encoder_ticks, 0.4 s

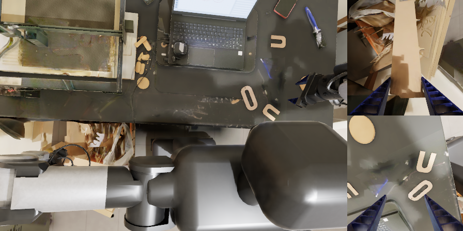R joints -40 -108 53 -121 -96 58 56, 261 -377 163, 0 0 -100, -89 45 0, 74. L joints -12 102 -98 -90 -2 -7 108, -37 615 6, -13 8 -99, -91 39 15, 60. Camera 159 202 992, 1 -9 -100, 0 -100 9
1593,824,2648,670,959,2705,2691,74,1907,3208,931,1029,2021,1973,3278,60

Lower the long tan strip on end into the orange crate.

1593,824,2648,670,959,2705,2691,75,1932,2956,968,1209,1975,2158,3149,18
